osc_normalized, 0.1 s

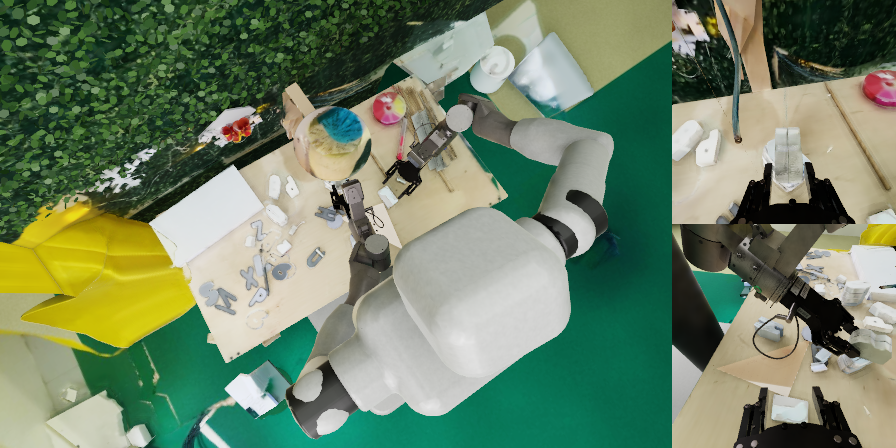R 278 -181 106, -15 81 -57, 98 18 0, 51. L 369 -66 77, 84 -21 -50, -24 -97 0, 36. Camera 102 138 1341, 15 -10 -98, -56 -83 0

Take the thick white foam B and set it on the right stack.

[0.000, 0.000, 0.000, 0.000, 0.000, 0.000, -0.46, -0.002, 0.005, -0.004, 0.000, 0.000, 0.000, -0.20]
